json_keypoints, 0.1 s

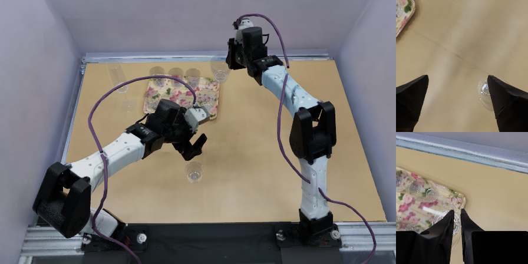R 585 -83 194, 81 33 -48, 30 -94 -15, 10. L 284 52 131, 36 -66 -66, -86 -50 2, 83. Camera -160 36 972, 49 0 -87, -2 -100 -1
{"right": {"points": [487.4, -123.1, 251.5, 580.2, -69.2, 195.9, 589.0, -97.0, 191.5]}, "left": {"points": [240.5, 131.1, 210.5, 239.4, 26.6, 132.2, 328.5, 78.3, 129.8]}}

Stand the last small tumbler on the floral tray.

{"right": {"points": [497.4, -105.9, 260.7, 592.2, -56.2, 205.6, 598.2, -75.1, 202.5]}, "left": {"points": [193.0, 124.6, 213.9, 208.8, 20.3, 136.9, 290.2, 83.8, 136.8]}}
